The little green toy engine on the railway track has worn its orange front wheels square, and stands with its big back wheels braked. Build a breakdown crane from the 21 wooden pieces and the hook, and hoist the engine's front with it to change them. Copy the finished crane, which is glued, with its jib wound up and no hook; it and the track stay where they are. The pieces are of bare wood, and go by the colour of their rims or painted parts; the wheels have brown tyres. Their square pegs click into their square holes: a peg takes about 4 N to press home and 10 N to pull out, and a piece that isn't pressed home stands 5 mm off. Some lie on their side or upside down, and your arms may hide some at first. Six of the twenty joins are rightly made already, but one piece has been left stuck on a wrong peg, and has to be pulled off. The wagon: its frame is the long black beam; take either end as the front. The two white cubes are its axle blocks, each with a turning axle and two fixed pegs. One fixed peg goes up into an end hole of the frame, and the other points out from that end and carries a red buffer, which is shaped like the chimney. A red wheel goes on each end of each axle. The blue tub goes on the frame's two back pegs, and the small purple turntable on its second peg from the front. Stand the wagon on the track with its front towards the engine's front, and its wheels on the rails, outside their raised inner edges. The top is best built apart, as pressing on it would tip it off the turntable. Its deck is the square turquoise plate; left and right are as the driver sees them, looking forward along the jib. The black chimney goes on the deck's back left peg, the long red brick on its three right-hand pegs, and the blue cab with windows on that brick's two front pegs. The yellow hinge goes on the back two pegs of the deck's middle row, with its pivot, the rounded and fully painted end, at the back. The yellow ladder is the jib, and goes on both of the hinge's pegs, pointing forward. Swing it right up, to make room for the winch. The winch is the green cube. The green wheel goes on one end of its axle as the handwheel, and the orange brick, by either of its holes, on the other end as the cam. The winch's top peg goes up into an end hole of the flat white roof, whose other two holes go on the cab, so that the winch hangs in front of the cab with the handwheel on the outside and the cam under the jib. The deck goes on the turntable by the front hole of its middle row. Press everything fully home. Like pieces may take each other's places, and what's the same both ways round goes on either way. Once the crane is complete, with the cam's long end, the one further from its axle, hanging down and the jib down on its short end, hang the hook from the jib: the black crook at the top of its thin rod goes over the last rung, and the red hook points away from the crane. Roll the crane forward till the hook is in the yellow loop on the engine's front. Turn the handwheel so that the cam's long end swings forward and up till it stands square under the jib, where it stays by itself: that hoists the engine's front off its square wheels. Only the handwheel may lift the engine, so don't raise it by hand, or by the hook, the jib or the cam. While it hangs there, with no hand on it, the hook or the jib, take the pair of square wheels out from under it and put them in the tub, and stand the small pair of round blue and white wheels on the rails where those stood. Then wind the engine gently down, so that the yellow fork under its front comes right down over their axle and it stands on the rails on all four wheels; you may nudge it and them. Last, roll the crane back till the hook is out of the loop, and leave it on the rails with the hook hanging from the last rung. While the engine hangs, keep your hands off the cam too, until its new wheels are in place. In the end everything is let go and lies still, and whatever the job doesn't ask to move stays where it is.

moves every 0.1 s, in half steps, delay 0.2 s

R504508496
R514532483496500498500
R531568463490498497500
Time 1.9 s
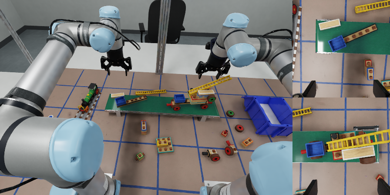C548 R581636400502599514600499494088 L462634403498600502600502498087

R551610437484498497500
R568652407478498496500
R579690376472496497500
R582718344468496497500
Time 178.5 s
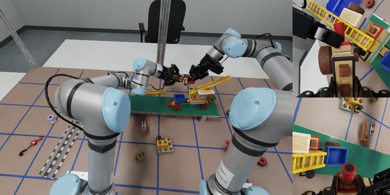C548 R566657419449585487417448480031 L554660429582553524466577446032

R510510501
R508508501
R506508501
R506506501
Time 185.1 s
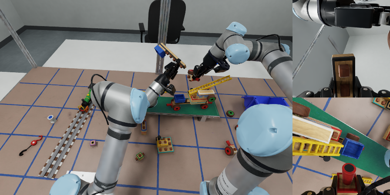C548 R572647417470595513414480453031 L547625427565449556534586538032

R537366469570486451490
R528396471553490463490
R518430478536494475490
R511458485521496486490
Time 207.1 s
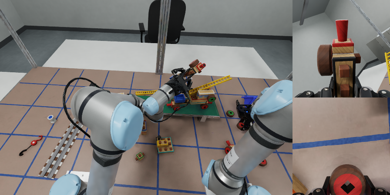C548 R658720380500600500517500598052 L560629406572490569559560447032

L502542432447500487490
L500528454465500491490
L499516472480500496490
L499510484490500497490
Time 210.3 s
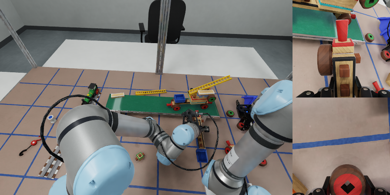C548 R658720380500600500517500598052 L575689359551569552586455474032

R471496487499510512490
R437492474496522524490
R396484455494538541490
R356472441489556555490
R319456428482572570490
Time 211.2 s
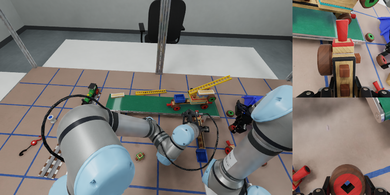C548 R635715371470595499544515588052 L575689359551569552586456474032

R321400454459584574490
R332390465455584574490
R335380471449588579490
R344376480445586579490
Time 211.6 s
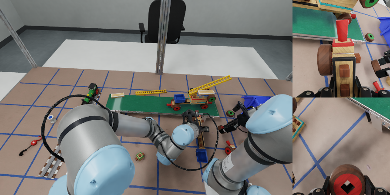C548 R610704364439579503563546562052 L575689359551569552586456474032

R366382488446578573490
R393400496453566562490
R426424499464550547490
R452450500477532532490
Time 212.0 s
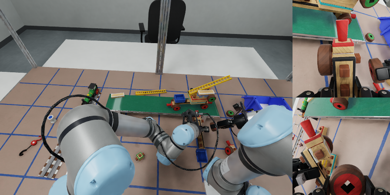C548 R592689361420558513560576527052 L575689359551569552586456474032

R472472501486518519490
R486486499493510511490
R492494499496504504490
R496498498
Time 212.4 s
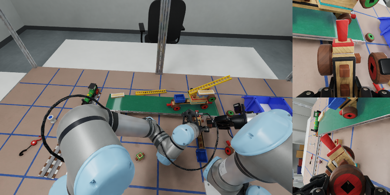C548 R585682361414547521550586508052 L575689359551569552586456474032

hold
hold
hold
hold
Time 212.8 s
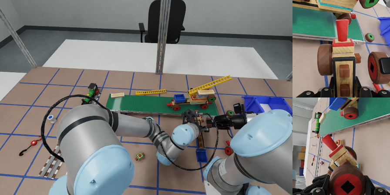C548 R584681361414547521549587507052 L575689359551569552586456474032

hold
R499502506
R497502512
R495502516
R494502519
R494502519500500502490
R496502518
R495502516
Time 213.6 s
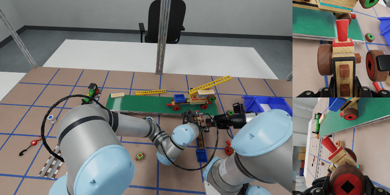C548 R584682362414546522549587506052 L575689359551569552586456474032

R495502516
R495502514
R495500512
R495502511
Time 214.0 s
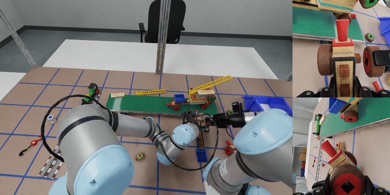C548 R583682364414546522548588506052 L575689359551569552586456474032

R495502509
R495502507
R494502505
R492502503
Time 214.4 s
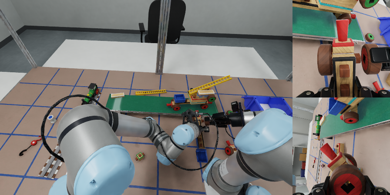C548 R583682365414546522548588506052 L575689359551569552586456474032

R492504503
R492504501
R494504501
R494502501
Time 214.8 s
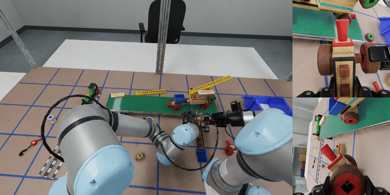C548 R582682366414546522548588506052 L575689359551568552586455474032

R494502501
R496502500
R496502500
hold
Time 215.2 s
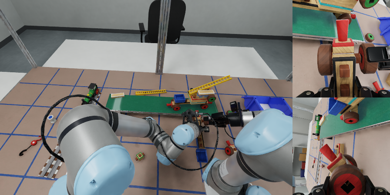C548 R582683366414546522548588506052 L575689359551568552586455474032

hold
R498500500
R498502500
hold
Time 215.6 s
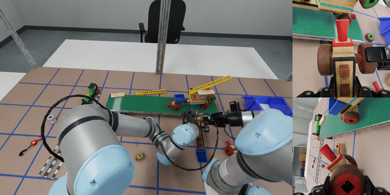C548 R581683366414546522548588506052 L575689359551568552586456474032

hold
R500500500
R500500500
R498500500
hold
R496502500
R498500500
R498500500
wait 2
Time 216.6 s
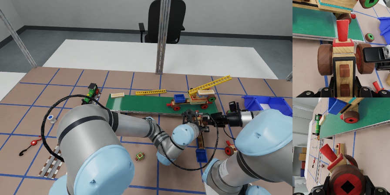C548 R581683366414546522548588506052 L575689359551568552586455474032

R498500502
R496502502
R494502503
R496502502
R496504502
R494504501
R494504501
R494504501
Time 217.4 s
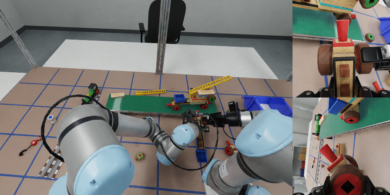C548 R580684366414546522548587506052 L575689359551568552586456474032

R494504501
R494504501
R496504500
R496504500
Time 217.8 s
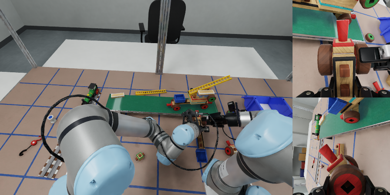C548 R579684366414546522548587507052 L575689359551568552586456474032

R496504500
R496504500
R496504500
R496502500
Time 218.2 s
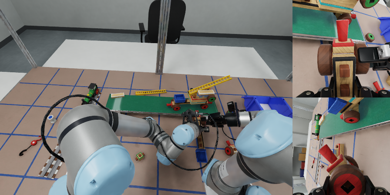C548 R579684367414546522548587507052 L575689359551569552586456474032

hold
hold
hold
L504498498
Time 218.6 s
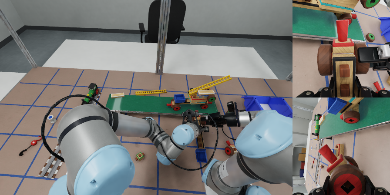C548 R579684367414546522548587507052 L574690359551569552586456474032

L504498498
L504498498
L504498498
L504498498
L504498498
L504498498
L504498498
L504498498
L504498498
R502500498500500500516 L504498498
R504498498500500500516 L504498498
R504498498500500500516 L504496498
R504498498500500500516 L502496498
R506496497500500500516 L502496498
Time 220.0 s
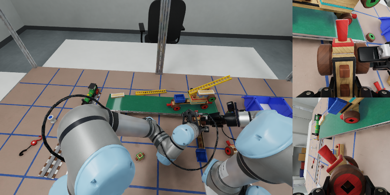C548 R579684367414546522548587507052 L574690359551569552586456474032

R508496499500500500505
R516492499
R522490498
R526488498
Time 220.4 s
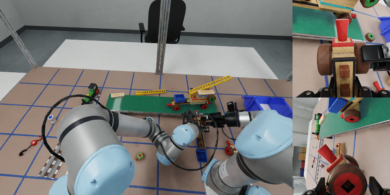C548 R579684366414546521548587507068 L575690359551569552586456474032

R526488498
R526488496
R524488496
R524488496
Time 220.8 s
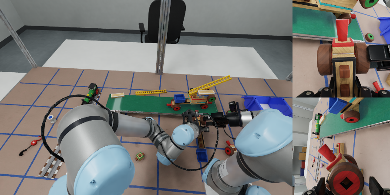C548 R581683366414546521548587507068 L575689359551568552586455474032

R522488496
R520490498
R518490498
R516492499
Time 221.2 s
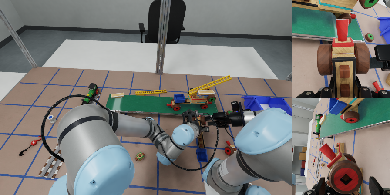C548 R583682365414546521548587507068 L575689359551568552586455474032

R514494499
R514494499
R514494499
R512494499
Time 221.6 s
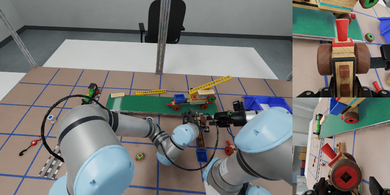C548 R585681365414546521548587507068 L575689359551568552586455474032

R512494499
R512496499
R512496499
R512496499
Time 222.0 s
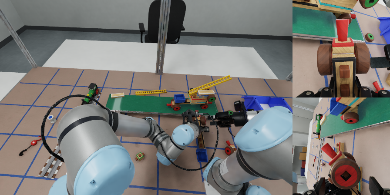C548 R586680364414546521548587507068 L575689359551568552586455474032

R512496501
R510494501
R510494501
R510496499
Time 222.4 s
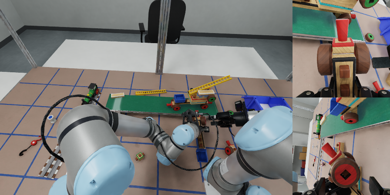C548 R587680364414546521548587507068 L575689359551568552586455474032

R510496499
R510496499
R510496499
R508498501
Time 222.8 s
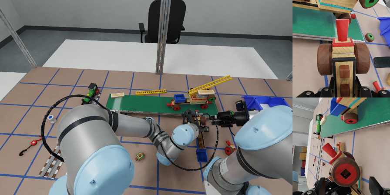C548 R588679364414546521548587507068 L575689359551568552586455474032

R506498501
R504498502
R504498502
hold
